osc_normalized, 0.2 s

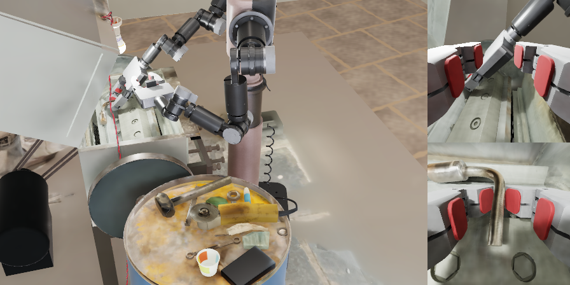R 636 -63 -14, 62 13 -77, 28 -96 7, 14. L 451 26 195, 40 -90 -17, -91 -41 0, 57. Base. Head 14 58. Camera 61 1994 1378, 3 -79 -61, -100 -4 0

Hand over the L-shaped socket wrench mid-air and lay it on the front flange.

[0.002, 0.002, 0.044, -0.008, -0.019, 0.000, 0.73, 0.000, 0.000, 0.000, 0.000, 0.000, 0.000, -0.07, 0.000, 0.000, 0.000, 0.000, 0.000]
